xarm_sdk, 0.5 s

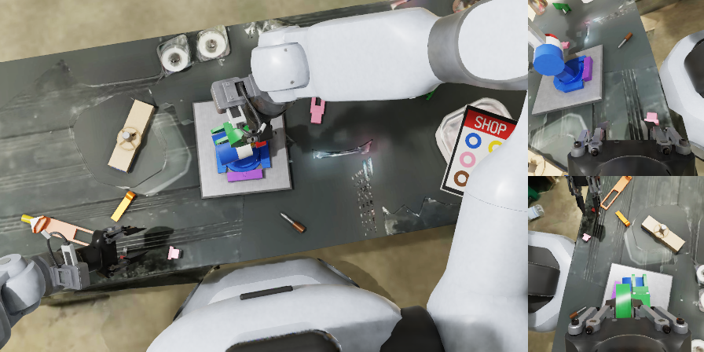R 385 -9 334, -6 26 -96, 99 16 -1, 20. L 253 225 117, 18 -65 -74, -95 9 -31, 46. Camera 118 1 1500, 16 -3 -99, -18 -98 0
right.set_servo_cartesian([384.5, -9.1, 333.6, -179.2, -15.3, 99.2])
right.set_gripper_position(189)
left.set_servo_cartesian([253.1, 225.1, 116.8, -157.0, -36.4, -109.6])
left.set_gripper_position(432)

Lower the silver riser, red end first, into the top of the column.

right.set_servo_cartesian([384.5, -9.0, 333.6, -179.1, -15.1, 99.2])
right.set_gripper_position(0)
left.set_servo_cartesian([245.4, 225.9, 77.4, -176.8, -30.9, -109.8])
left.set_gripper_position(431)
